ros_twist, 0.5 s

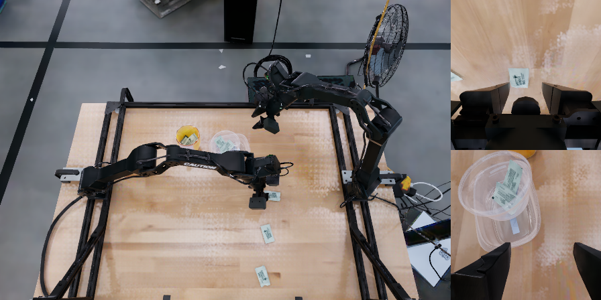R 231 -98 125, -14 61 -78, 99 2 -16, 49. L 4 -143 33, -6 -51 -86, 99 -13 0, 49. Camera -307 6 1039, 42 0 -91, 1 -100 0

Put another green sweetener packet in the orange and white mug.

right_twist: {linear: {x: 0.000, y: 0.000, z: 0.000}, angular: {x: 0.00, y: 0.00, z: 0.00}}
right_gripper: {position: 0.050}
left_twist: {linear: {x: -0.012, y: -0.004, z: -0.014}, angular: {x: 0.01, y: 0.00, z: -0.01}}
left_gripper: {position: 0.050}
